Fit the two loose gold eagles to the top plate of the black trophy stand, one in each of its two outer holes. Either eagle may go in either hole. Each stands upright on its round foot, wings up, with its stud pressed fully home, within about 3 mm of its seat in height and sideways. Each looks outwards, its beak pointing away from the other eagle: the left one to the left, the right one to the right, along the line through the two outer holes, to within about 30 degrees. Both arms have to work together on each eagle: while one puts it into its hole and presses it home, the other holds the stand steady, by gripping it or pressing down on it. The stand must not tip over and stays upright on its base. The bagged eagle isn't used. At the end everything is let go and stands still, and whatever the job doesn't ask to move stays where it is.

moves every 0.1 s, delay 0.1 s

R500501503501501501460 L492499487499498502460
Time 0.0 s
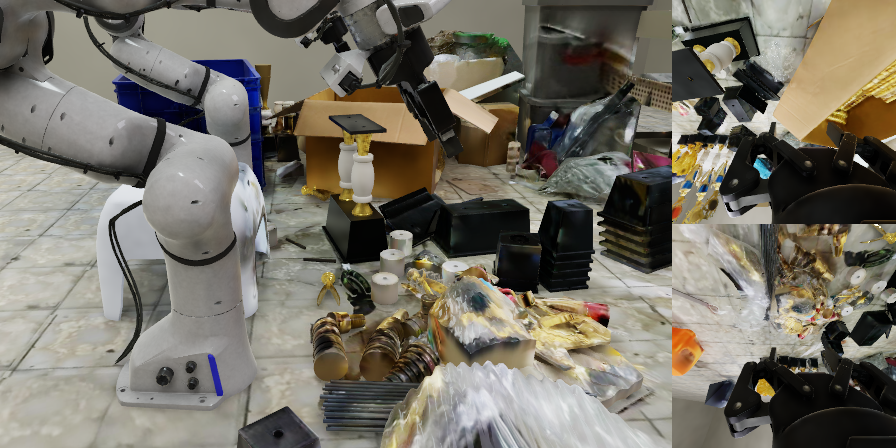C522 R539551437548587505490500600088e388509439 L519553641548588503492500600089e371508613

R500501506502502503460 L485498474499496504460
R500502509503504504460 L478496462498494506460
R500502513504505505460 L474494454498493506469
R500501517504505505460 L473494451497492506480
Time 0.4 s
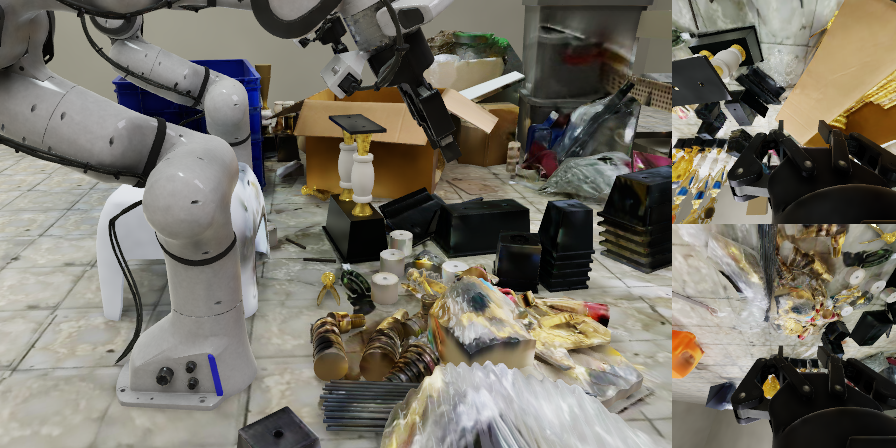C522 R539552437547588505492499600061e388508439 L516553636543590505489500599060e370510611

R500500519504505505460 L473494450497492505490
R501498515503503504460 L480494462497494503500
R501498516503503504464 L481496462497494503500
R501498517504504505473 L480498459497493504500
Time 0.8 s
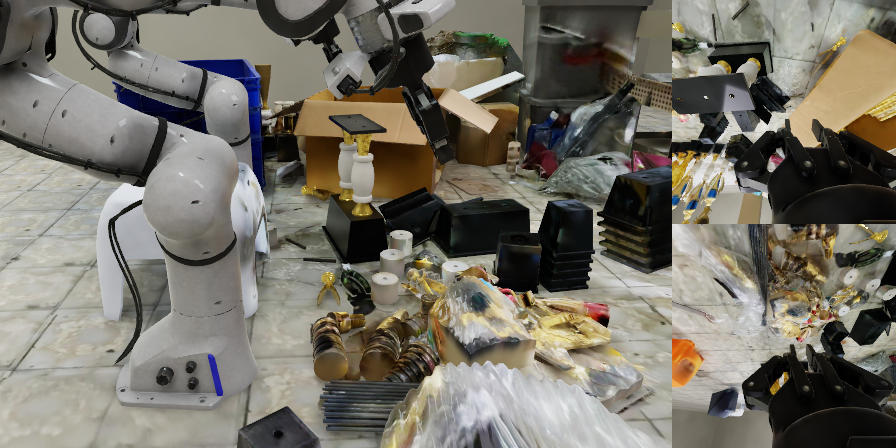C522 R538553441545589505496496600022e390507440 L509553624538592508482499598044e366515609

R500498520505504505483 L477499452497492505500
R501497517504503504493 L482497462497494504500
R501497517504504505500 L482498461497493503500
R501498518504504505500 L482501459497491503500
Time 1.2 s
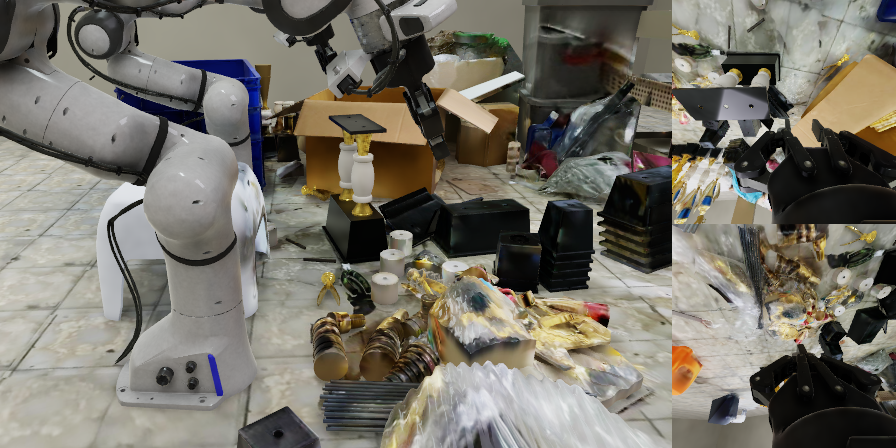C522 R538554445542590507499493600000e391506440 L504554614534594509476499597044e364518608

R500498521504505505500 L480503452497490504500
R501498517503503504500 L484501462498492503500
R500498518503504505500 L484502461498491503500
R500498518504504505500 L483505459498490503500
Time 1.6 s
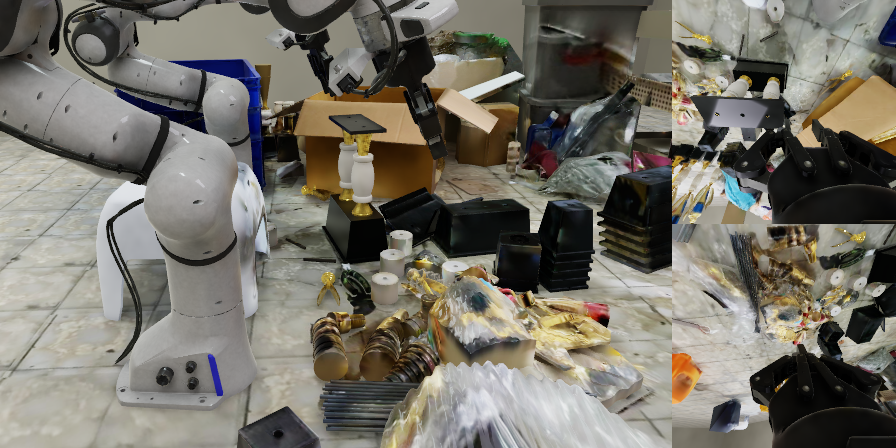C522 R538555448539592508502490599000e392504440 L500557604529595510468499595044e363519608

R500498521504504505500 L482508453498489503500
R501497517503503504500 L485505462499491502500
R500498518504504505500 L486506462499490502500
R500498519504504505500 L486509459499489502500
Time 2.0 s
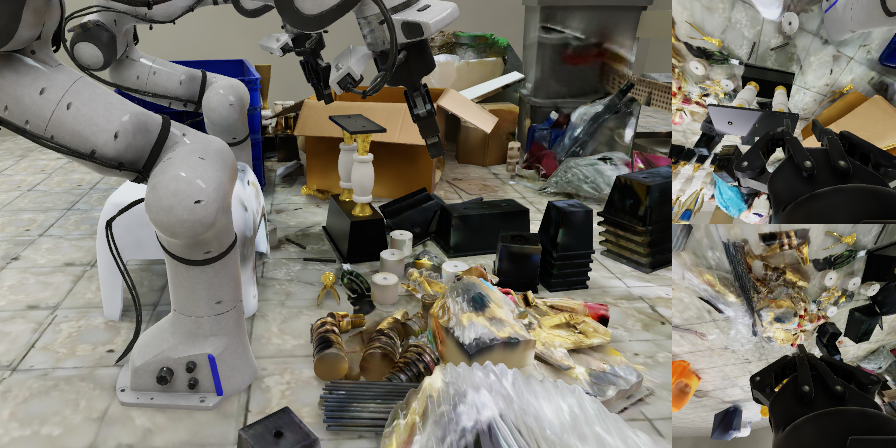C522 R538555452537592509506488599000e394503440 L496560593526596513460499592044e362520606

R500498521504505505500 L485512453499487503500
R500497518503503504500 L488509462499490502500
R500498518504504505500 L489511461499489502500
R499498519504504505500 L490514459498487502500
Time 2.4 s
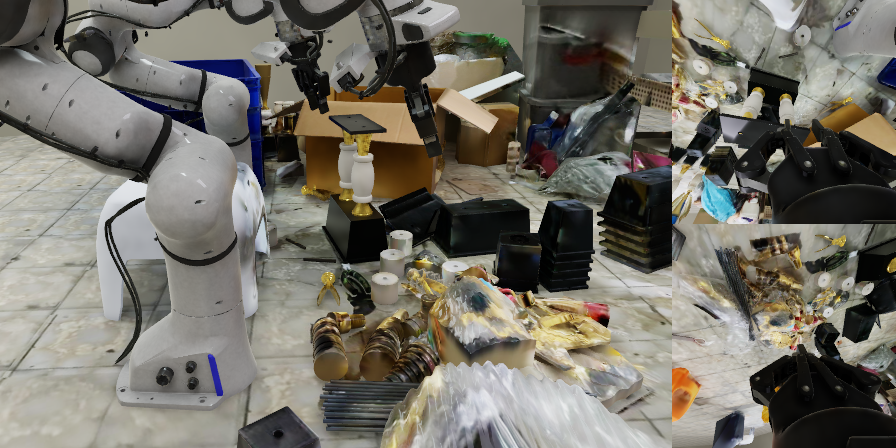C522 R538556456534593511509485598000e395501440 L493564584524596516450498587044e362521604

R499498521504504505500 L489518453499485503500
R500497518503503504500 L492514462499489503500
R500497519504504505500 L494515462500488503500
R499498519504504505500 L495517461499486502500
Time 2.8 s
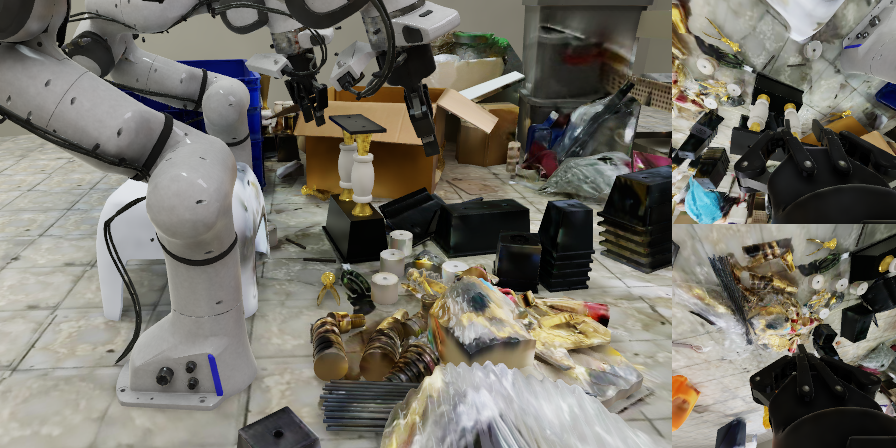C522 R538557460532594512513483598000e397500440 L490569574521596518441498581044e363521602

R499498521504505506500 L496521456500484502500
R499498518503504505500 L498515465500487502500
R500498519503504505500 L500517464500487501500
R499498520504504505500 L501519462500486501500
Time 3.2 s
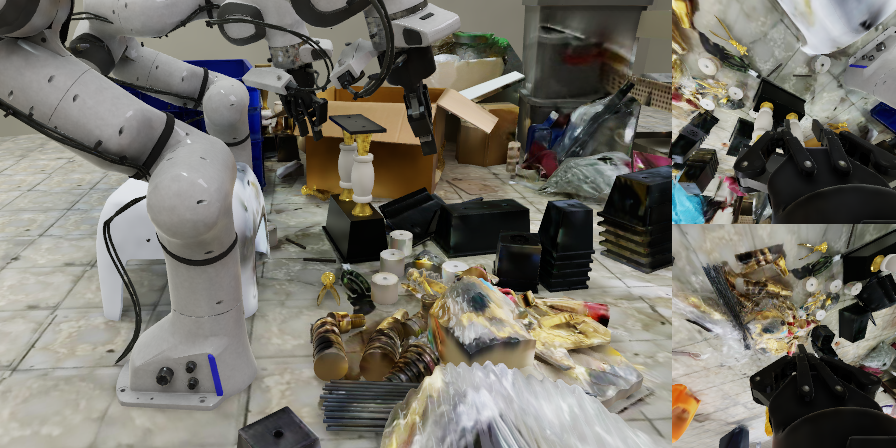C522 R537557463529595514517481597000e399499441 L488575564518596522432496573044e366519597

R499498522504504505500 L500524457500484501500
R499497518504503504500 L502518465500487501500
R499497518504504504500 L504520465500487500500
R498497519504504505500 L505522462500485500500
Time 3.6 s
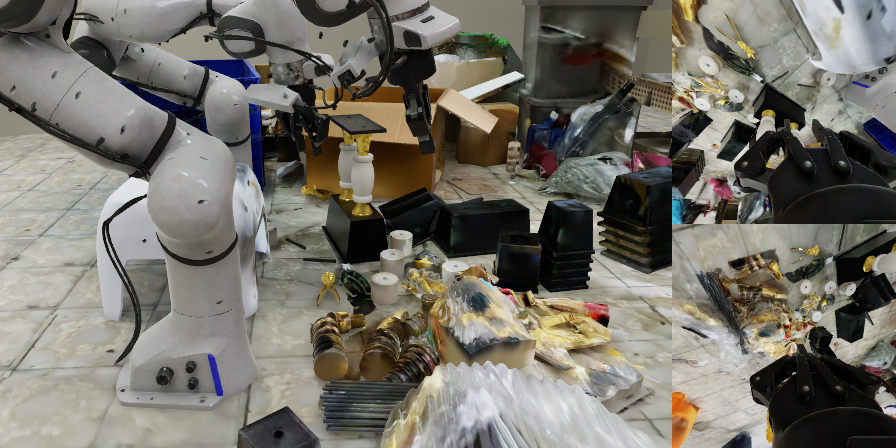C522 R537558467527595516520479596000e400498441 L487582556515596525423495563044e369518591

R498498521504504506500 L505528457500484499500
R499497518503503505500 L506521465500487499500
R499497518503504505500 L507523464500487499500
R499497519504504505500 L508524463500486499500
